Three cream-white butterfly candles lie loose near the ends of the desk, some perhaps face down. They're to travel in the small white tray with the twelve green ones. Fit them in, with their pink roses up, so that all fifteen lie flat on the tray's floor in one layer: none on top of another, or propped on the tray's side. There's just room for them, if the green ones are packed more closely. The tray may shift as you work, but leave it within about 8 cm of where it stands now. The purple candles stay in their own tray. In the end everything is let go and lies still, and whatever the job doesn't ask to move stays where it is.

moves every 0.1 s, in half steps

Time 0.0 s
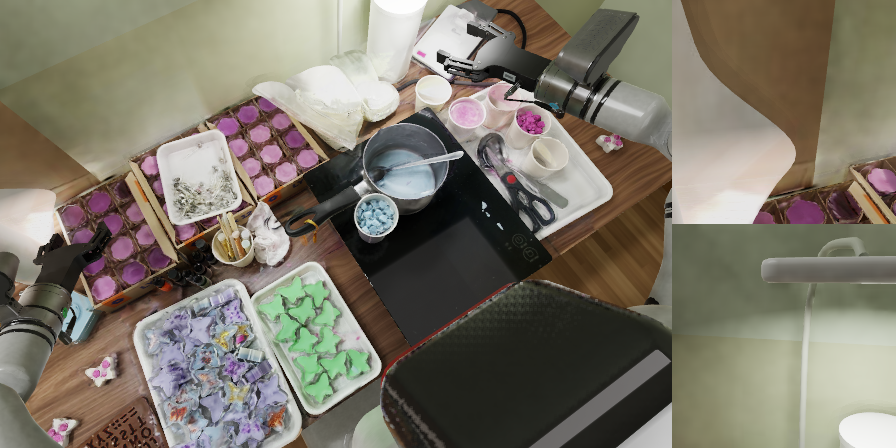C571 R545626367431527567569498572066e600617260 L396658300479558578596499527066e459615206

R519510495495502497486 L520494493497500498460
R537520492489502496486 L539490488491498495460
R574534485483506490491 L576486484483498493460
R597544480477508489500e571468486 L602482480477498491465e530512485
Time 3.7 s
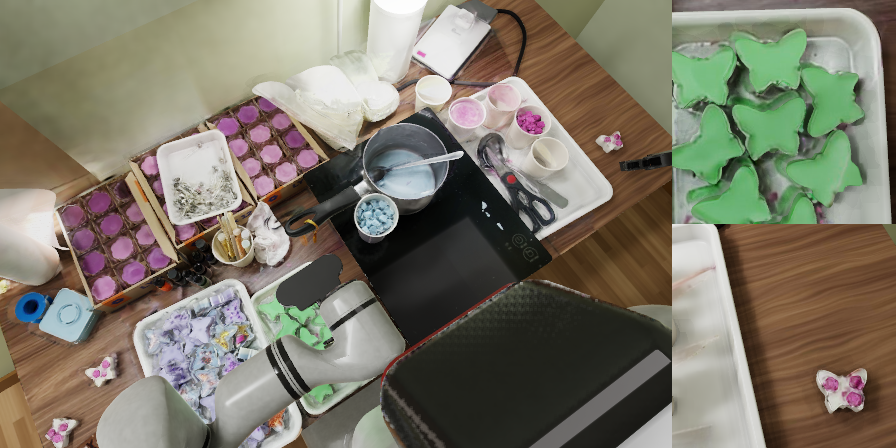C571 R646680343491593535596500526053e631595266 L505691261500600500587500550000e461607231

L497512501
L500508500
L500506500e489486515
L503506499e489482519
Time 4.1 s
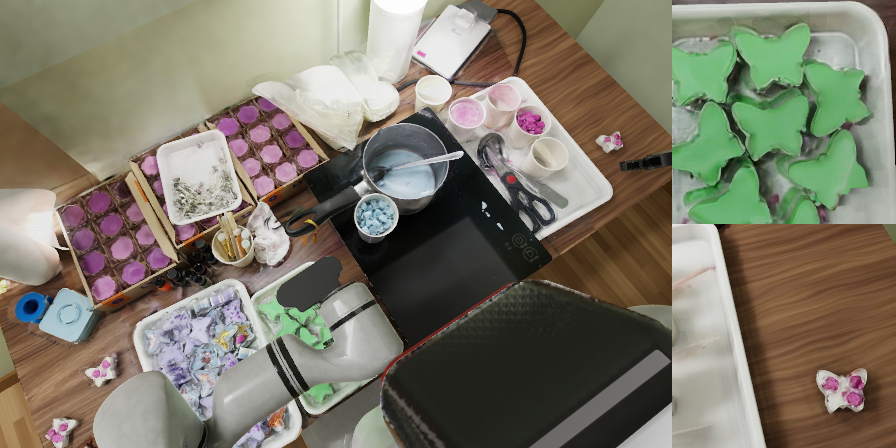C571 R646680343491593535596500526053e631595266 L505693261500600500587500550000e461606232

L498506503
L499506502
L498506499
L500508500e493488512
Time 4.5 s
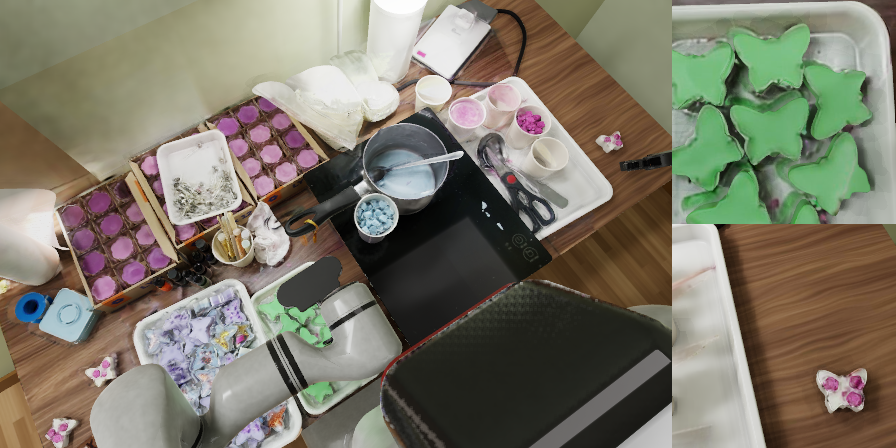C571 R646680343491593535596500526053e631595266 L505694261500600500587500550000e460605234

L500508500e493484517
L500500500
hold
L500498500
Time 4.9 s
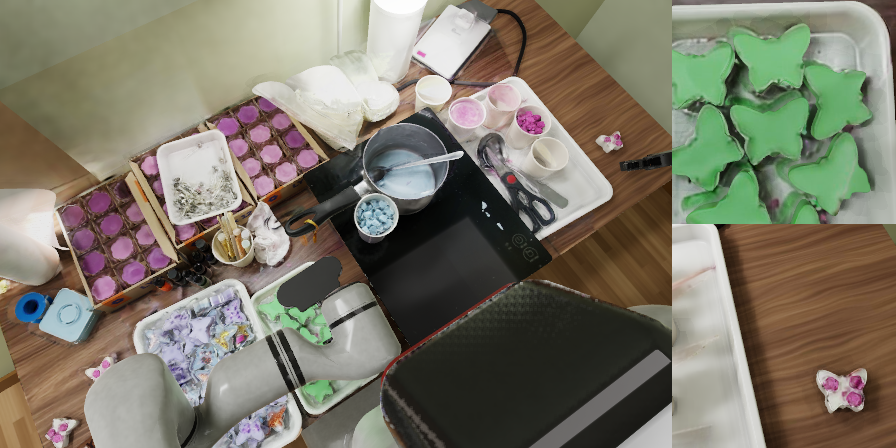C571 R646680343491593535596500526053e631595267 L505694261500600500587500550000e458603236

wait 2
R497504521 L484494495
R496508544 L468488491
R490512573500498500500 L456492488
R488516588 L456498488
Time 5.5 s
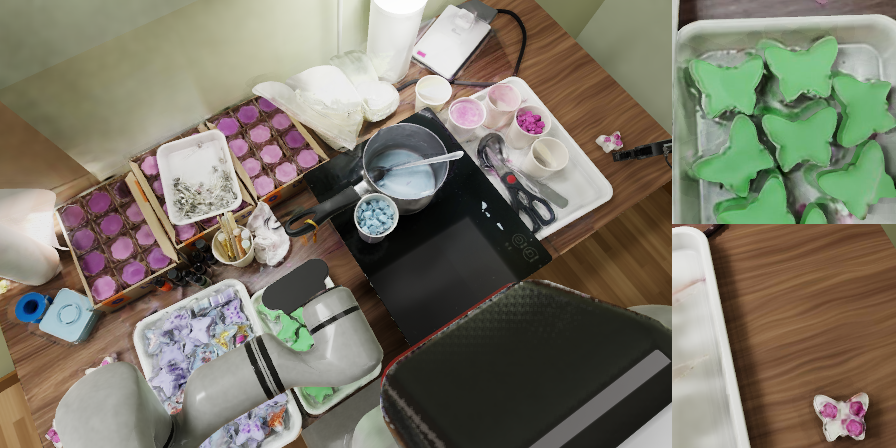C571 R645683351491594534597500526053e629594276 L499692260500600501587500549000e454601234

R489524567 L458502489
R492534537 L459502488e464484486
R497536510 L459500488e465484484
R496528507 L458500489
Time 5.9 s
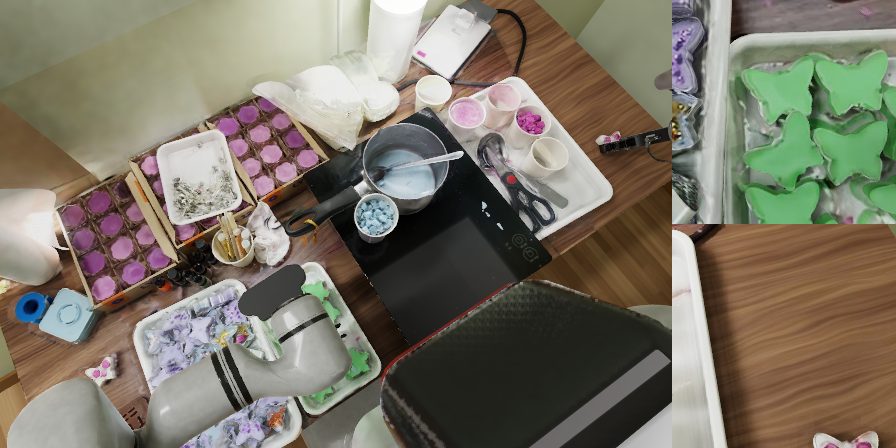C571 R645690357491594534596499527053e625594287 L492692258500600501587500549000e447599230

R494512506502498501465 L467500493
R495502504502498501465 L478500494
R498498503502500501476 L500500484
R499498502500502500485 L515500474
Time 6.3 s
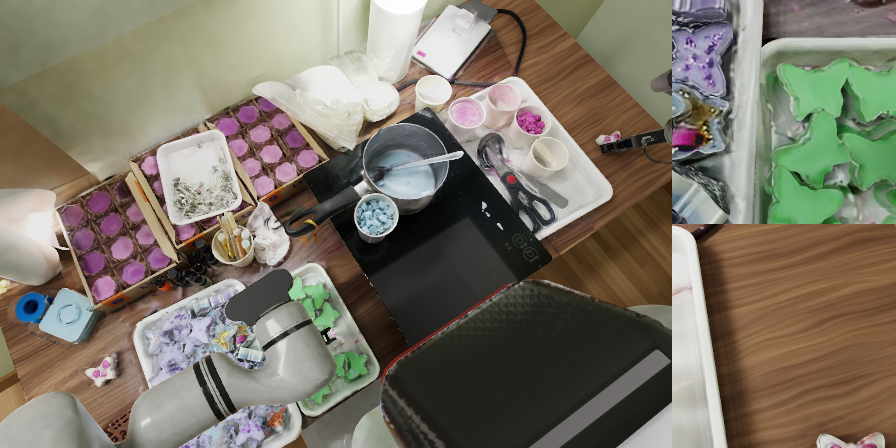C571 R644691358491593534596500527033e624594288 L489692255500600501587500550000e445598228

R499498502500500500485 L524502467
R499500502500498500485 L527500469
L520500477
L515500486e510518483
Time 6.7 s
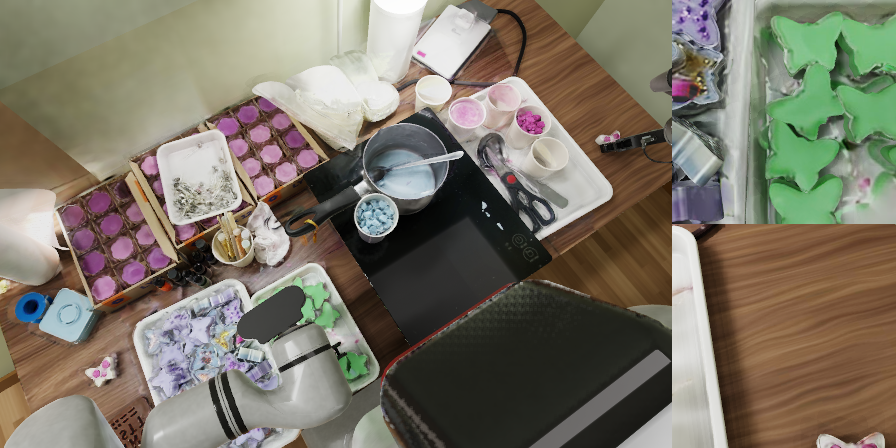C571 R644691358490593534596500528033e624594289 L493692250499600500587500549000e446600227

L509500508e513514494
L513500526
L511500537
L514498536
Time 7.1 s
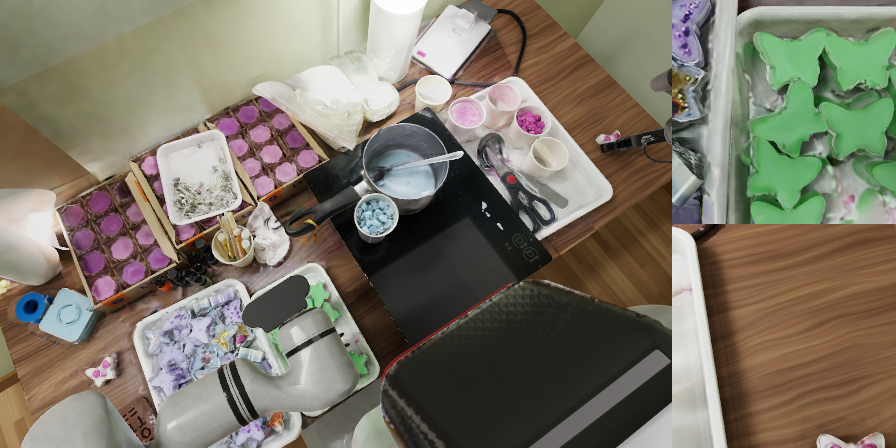C571 R644691358490593534596500528033e624593289 L494692255499600500587501550000e449602228

L514498536
L515498539
L515500539
L514498536
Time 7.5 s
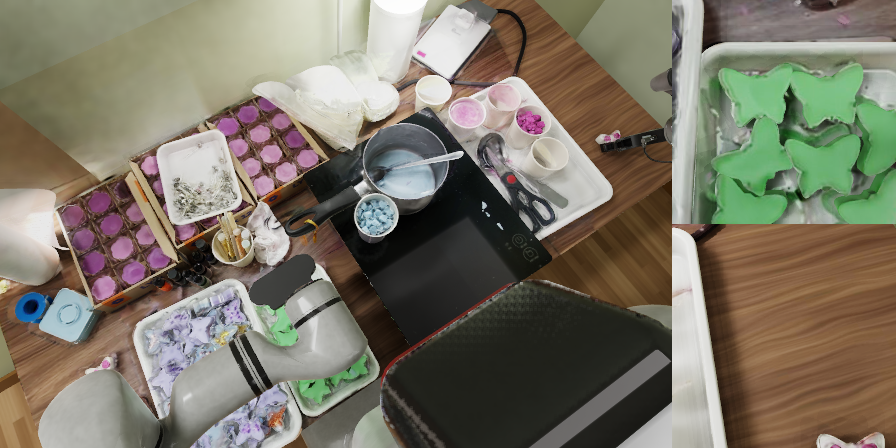C571 R644691358490593534596500528033e624593289 L496692262499600500587501550000e452601233

L513498526
L511498518
L494500518e495482516
L481500524e487478515
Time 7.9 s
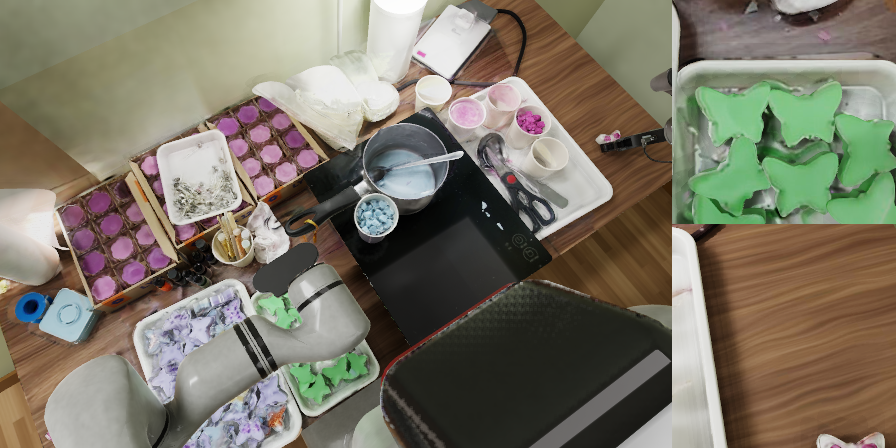C571 R644691358490593534596500528033e624593289 L496692266500600500587500549000e453599236

L468498528
L471498527
L472498525
L472498525
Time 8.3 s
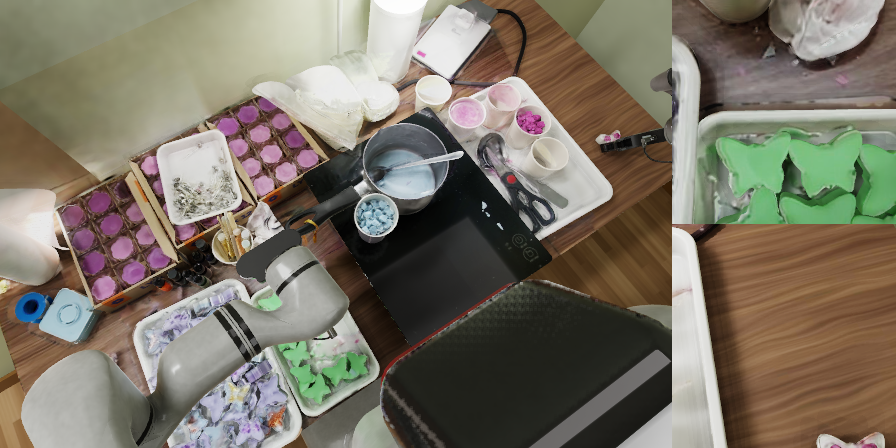C571 R644691358490593534596500528033e624593289 L490692271500600500587500549000e451596237

L479498520
L485500514
L496500502
L502498497
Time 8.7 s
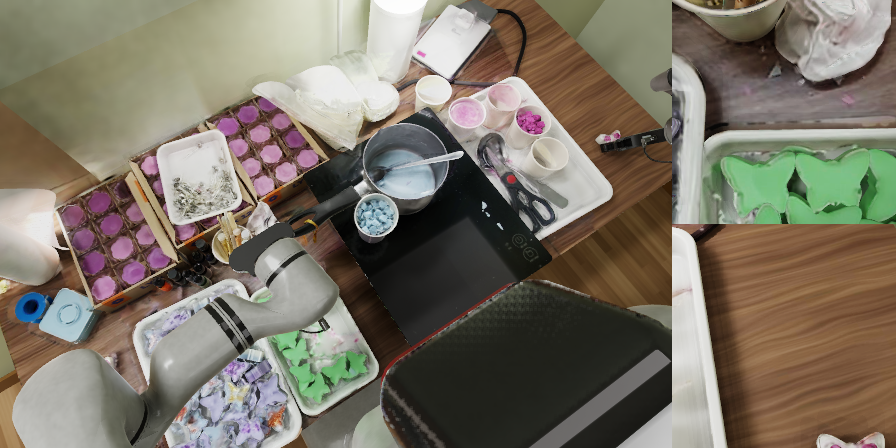C571 R644691358490593534596500528033e624593289 L488692273500600500587500550000e450596237

L503500495
hold
hold
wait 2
R500482500 L505482496
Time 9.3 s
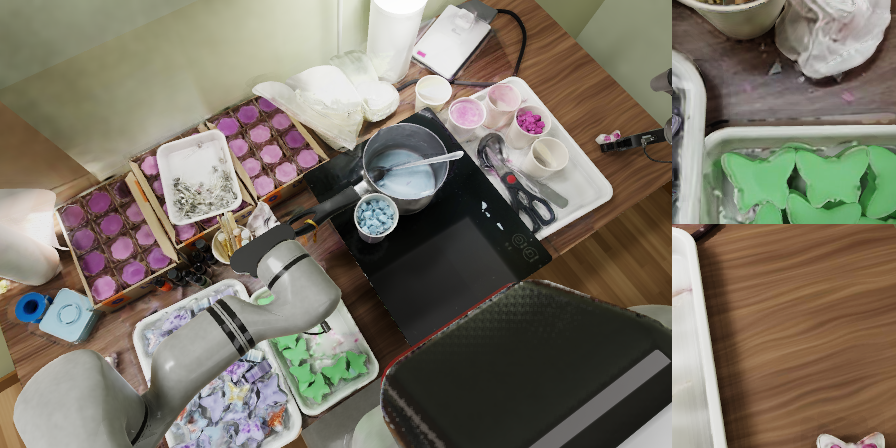C571 R644690358490593534596500527033e625593288 L489692272500600500587500550000e450595237

R500462500 L507464495
R488440489498488496490 L495440493500502500540
R475426479492476493490 L479424488500500500540
R449424461491466492490 L438426476500498500540
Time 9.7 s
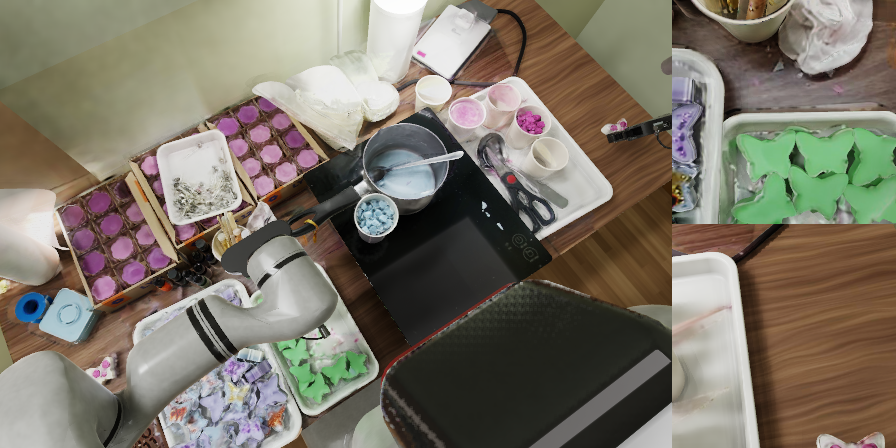C571 R639677357488594531593499538033e629592282 L488679269501600500587499549035e445591236

R430426445490462490490 L405436464499498502523
R412440428489460491490 L379454450498494503510
R409450426491460492490 L376464451501494503500e427468402
R403464423490460494490 L372476449501494503500e439470390
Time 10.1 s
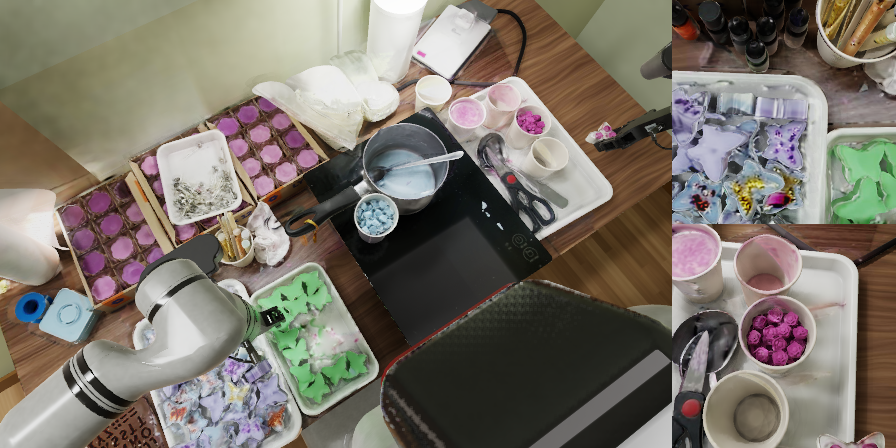C571 R620664344486597522578497562033e633590274 L466670261500600501587500549051e431583221

R399470423490458494490 L374484446499494502500
R396478424490458497490 L374490446498492499500
R396482424492460498490 L375494448500492500500
R395490423491460499490 L373498447499492502500
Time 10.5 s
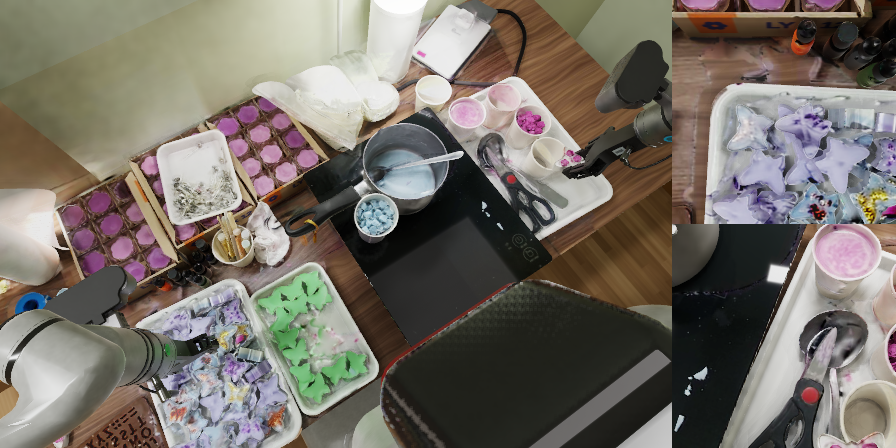C571 R599660329484598511557500582033e633590274 L442669251500600500586500551051e423576202

R391494425492458502490 L376502447499492502500
R390496427494458503490 L378508448500492500500e500484433
R390498427494458503490 L381512447500494500500e504496445
R388502426493458505490 L396520451500494500500
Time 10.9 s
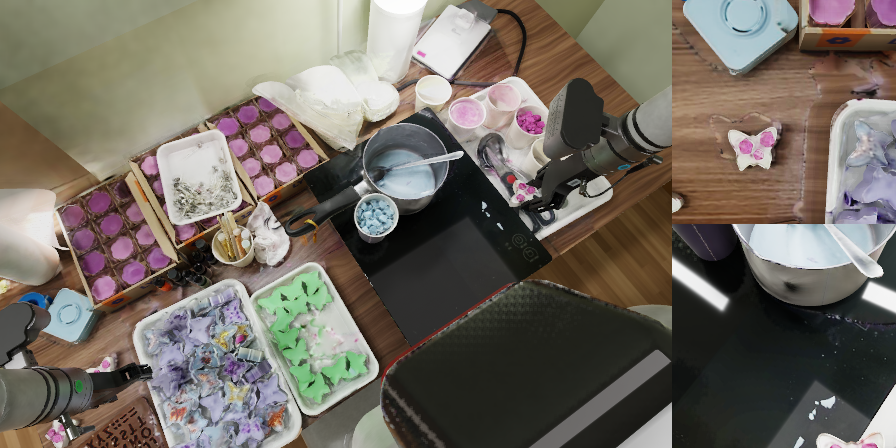C571 R578659314480598501531505595033e629594279 L418671240500600500585500552051e423572190

R389504429493458508490 L407522457500494500500
R389508429495458509490 L435518472
R389510429495458509490 L456514484
R384508428494458510490 L483508497
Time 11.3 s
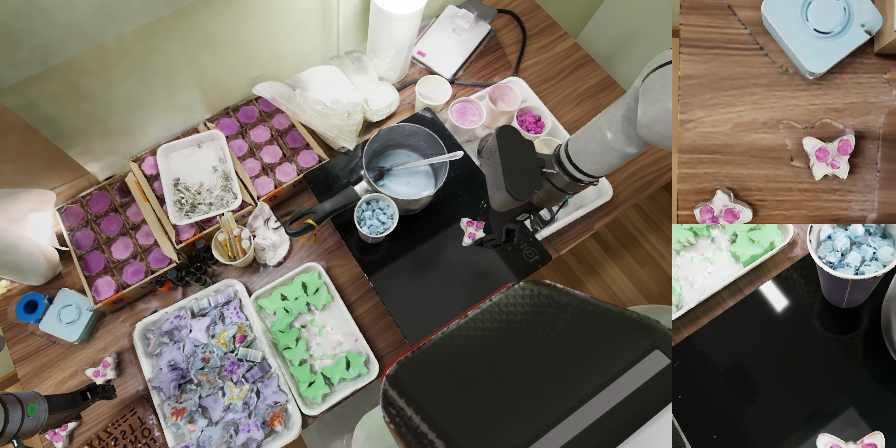C571 R556661299477597490501511599033e618600287 L405674234500600499584501554051e423573188

R383508430496458511490 L495502501
R383508430496458514490 L501498505
R383506430495460516490
R393502438496464514490
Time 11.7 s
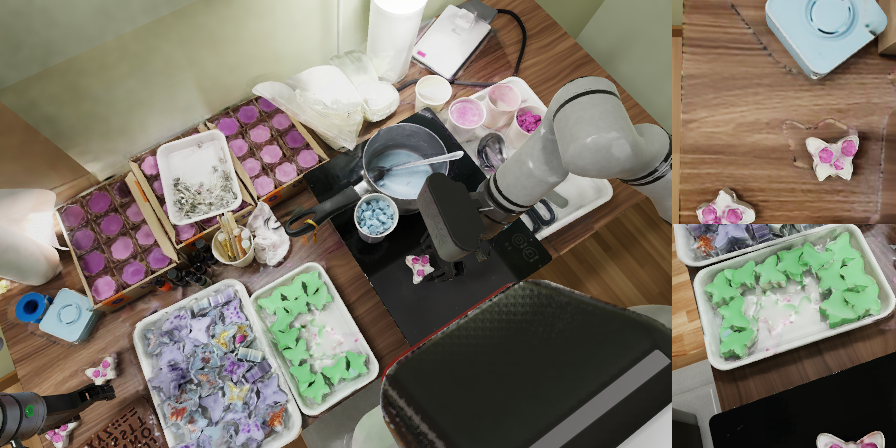C571 R534663286473594480472513595033e603606293 L405674234500600500584500554051e423573188

R400498442496468514490
R426496457498476511490
R447494467498484508490
R474496485498492503490
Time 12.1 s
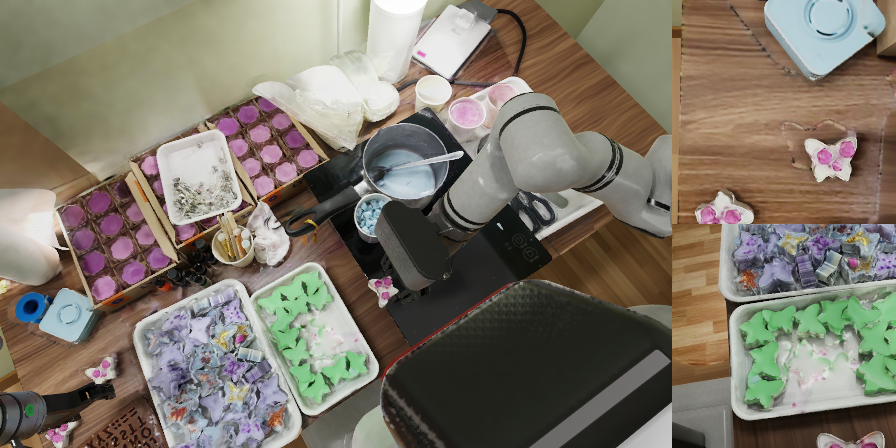C571 R521662278470592474457512590033e592609295 L405674235500600500584500554051e423573188

R490498494
hold
hold
hold
R486512488502498501490 L491514511
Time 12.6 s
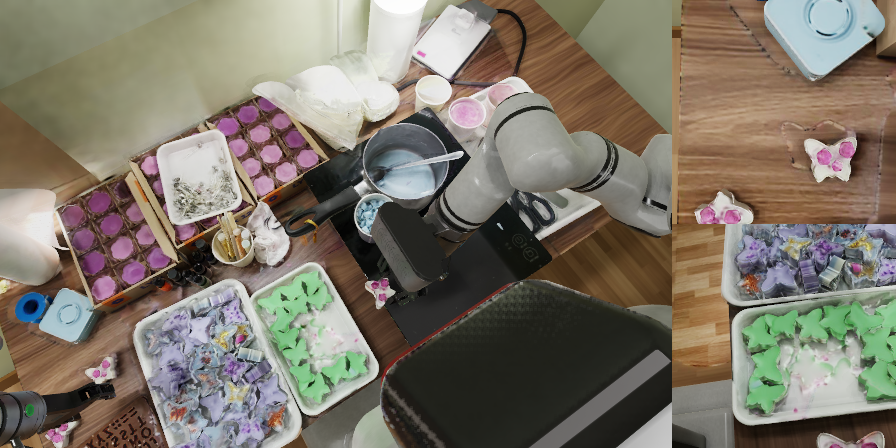C571 R520663278470592474457512589033e590609295 L404675235500600500584500555051e424574189

R473522479504496500490 L483526525500498500500
R445536459508494502490 L480546542
R424546447510494503490 L477560551
R413554435509492505490 L491558536
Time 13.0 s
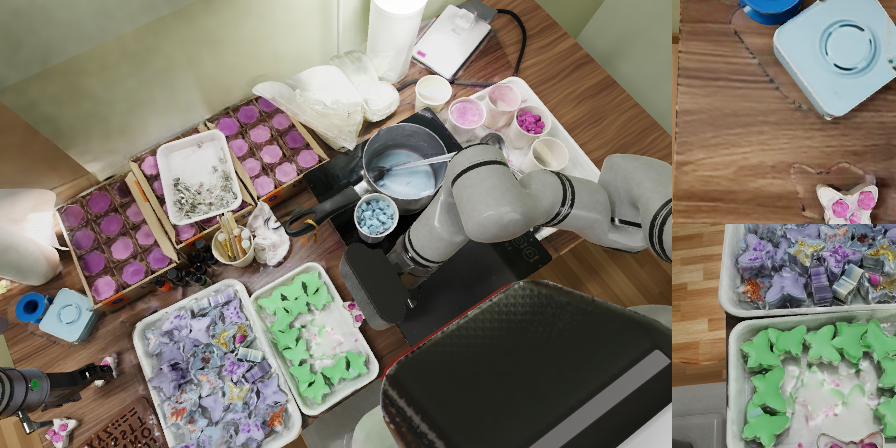C571 R509671270471593478453506588033e582612291 L399683242500600500583500556051e425580199

R408560435510492506490e430506485 L503550518
R433560452509492505490e452498500 L505540503
R459558474509492505490 L503530499
R485550494 L503516499500500500467
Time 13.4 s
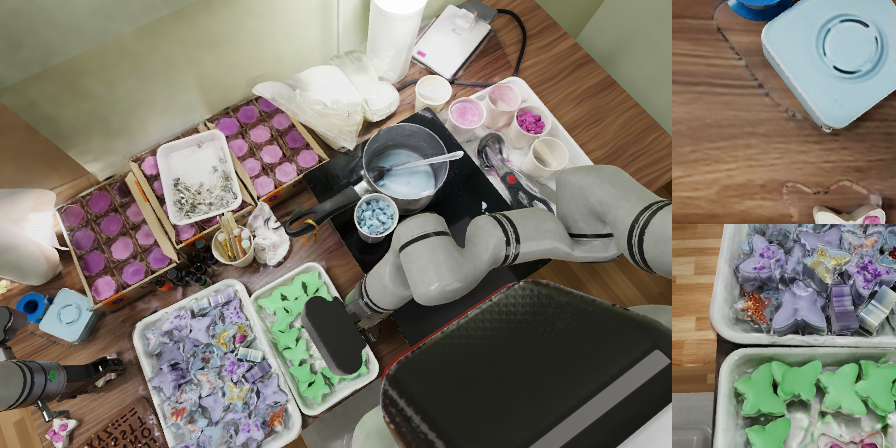C571 R498683261469593482449500586033e574613289 L400690244500600500583500555046e426584203

R494536494e496492514 L501506498500500500467
R500528500e497486526 L501502498500500500477
R501524505 L500504496497500501484
R496514495 L500504496497500501484
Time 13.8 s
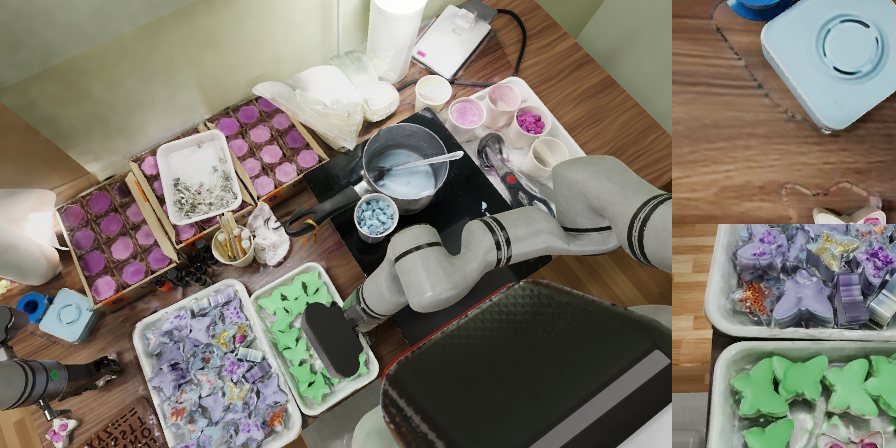C571 R497689261469593482449500586033e573612291 L400690244500600500583500556035e427584203

R491506483 L500502496500500500484
R486500476e474490513 L502502497
R486500476e469484517 L500502496
R489500487 L500502496
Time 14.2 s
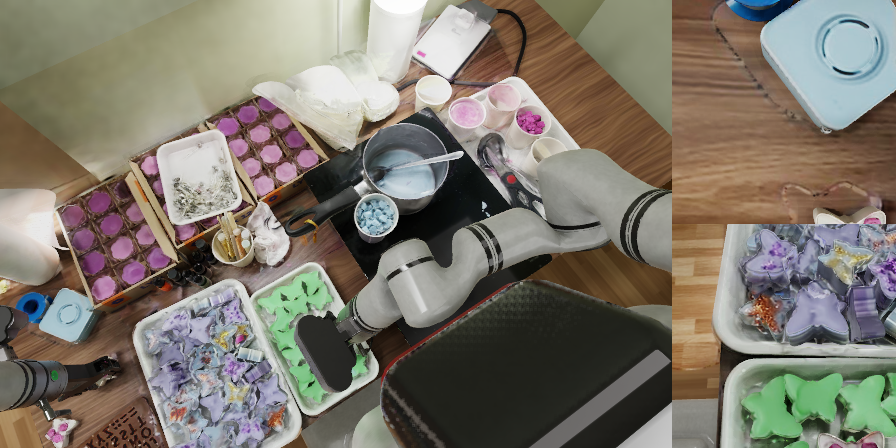C571 R495689257469593482449500586033e569611292 L400690244500600501583500556035e427584203

R493502492 L502502497
R497502494 L502502497
R498500496e492492509 L500502496
Re493492512 L500502496
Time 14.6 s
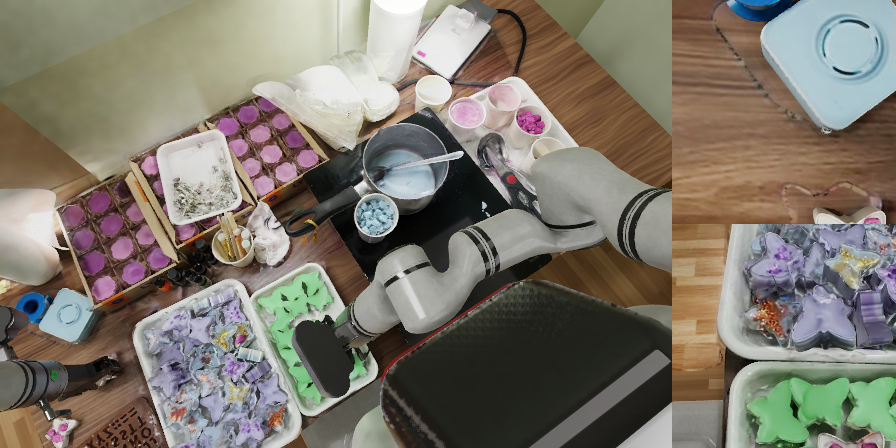C571 R494689255469593482449500586033e568610293 L400690244500600501583500556035e427584203

L502502497
L502502497
L500502496
L500502496
L502502497
R500500500500500500514 L502482497
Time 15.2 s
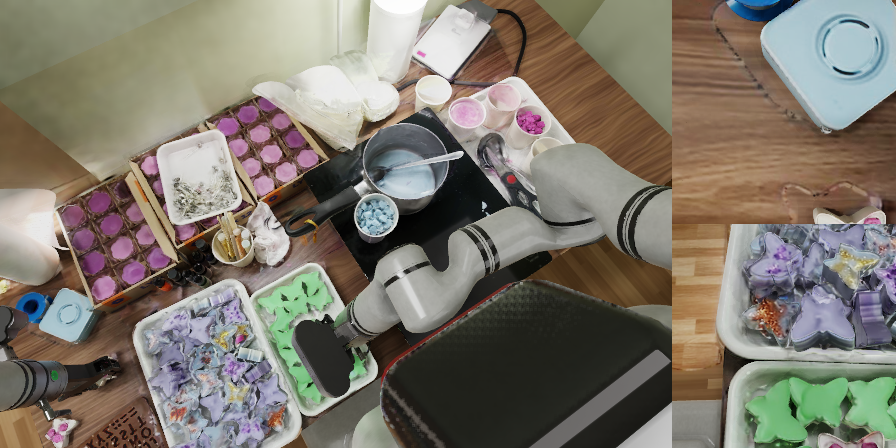C571 R494689256469593482449500586034e568610293 L400690244500600501583499556035e426583203

R500500500500500500507 L500462496
L517436503
Re488484521 L539422509499500502490
R500482500e483476529 L573422514499504502490
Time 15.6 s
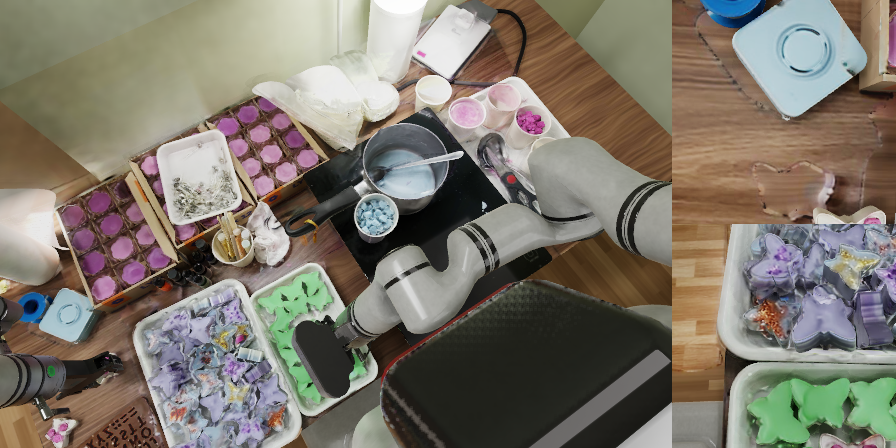C571 R494689255469593482449500586040e567608295 L408678246501600500583499556035e424578198

R500464504 L593428515
R513446510500500500512 L612442519500506500490
R530436520500500500512 L613452520499506502490
R555432541501500498508 L611476523499506502490e506522529
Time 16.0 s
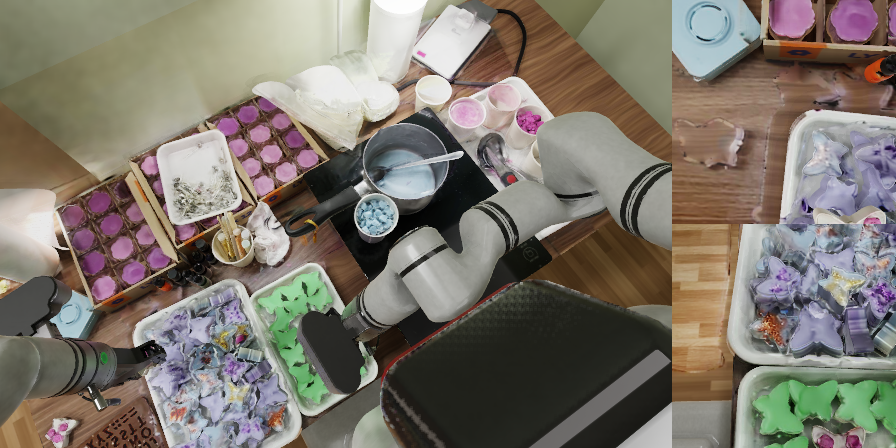C571 R498677258468593481448500586050e569604301 L430667250500600500583500555035e423574198

R573432554e560456560 L608496525500508500490e512540539
R587440565 L583512520
R592444569 L555516516
R599456573 L524510507
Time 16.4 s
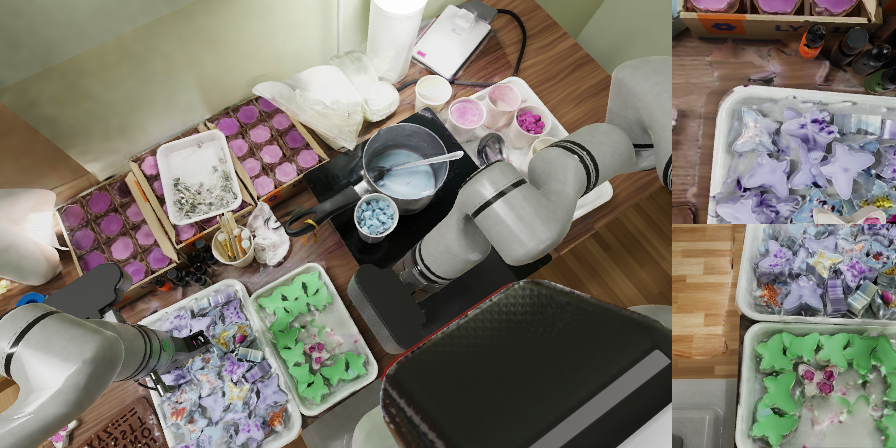C571 R514664270468593481447499585051e585594311 L445669253500600500585500553035e425580204

R601466573 L510502503
R594484566
R584498558e612456482
R562508541499506497500e579476476
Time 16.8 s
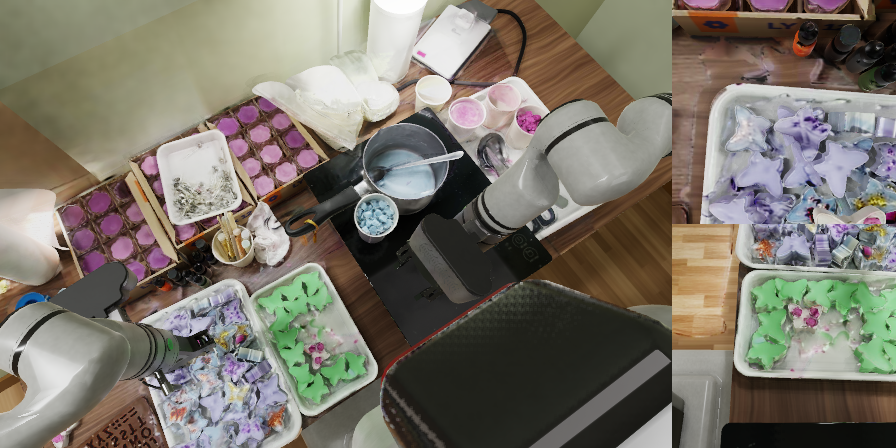C571 R530661282469593482447498585051e606585311 L445669253501600500585500553035e425580204

R544514523497506498500
R518508508
R507504504
hold
